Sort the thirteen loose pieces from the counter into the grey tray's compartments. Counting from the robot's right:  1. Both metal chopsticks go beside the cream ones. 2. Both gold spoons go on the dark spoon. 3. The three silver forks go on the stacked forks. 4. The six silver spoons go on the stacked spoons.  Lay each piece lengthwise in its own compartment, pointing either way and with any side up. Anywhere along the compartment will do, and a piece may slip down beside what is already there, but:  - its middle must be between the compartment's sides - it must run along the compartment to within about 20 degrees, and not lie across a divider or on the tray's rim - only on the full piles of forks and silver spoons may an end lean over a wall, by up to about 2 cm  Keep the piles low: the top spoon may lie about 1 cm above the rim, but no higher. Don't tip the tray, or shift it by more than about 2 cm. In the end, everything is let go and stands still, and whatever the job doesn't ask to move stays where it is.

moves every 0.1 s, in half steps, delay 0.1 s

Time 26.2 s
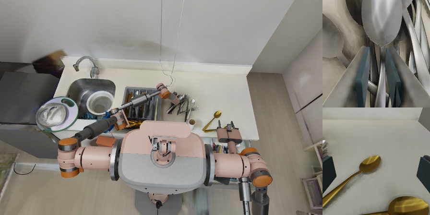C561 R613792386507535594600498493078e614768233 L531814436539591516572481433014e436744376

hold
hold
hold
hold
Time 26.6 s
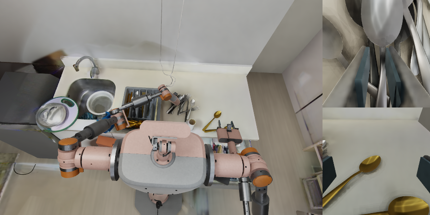C561 R613792386507535594600498493078e614768233 L531815436537591518572484433014e437744376

hold
L500504500504500506500
L500506498510500512500
L498504498508502510500
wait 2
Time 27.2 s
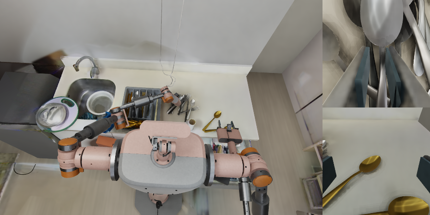C561 R613792386507535594600498493078e614768233 L532815436532592522573491432014e438742376

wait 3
L500498500
L500496500
L500498500500500500486
L500498500500500498486
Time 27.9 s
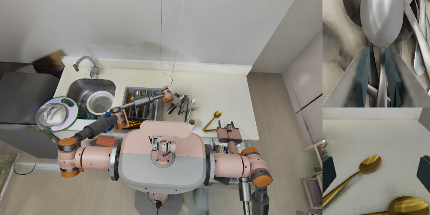C561 R613792386507535594600498493078e614768233 L532815435532592522573491432007e437742377

hold
hold
hold
hold
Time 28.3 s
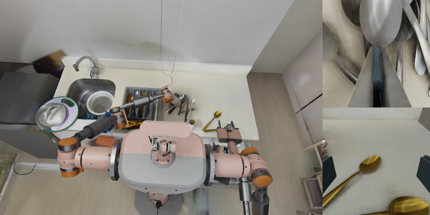C561 R613792386507535594600498493078e614768233 L531815436532592522573491432000e437742377

L502492500
L500484500
L500480500
L500480502e504506494
L500488502e506508492
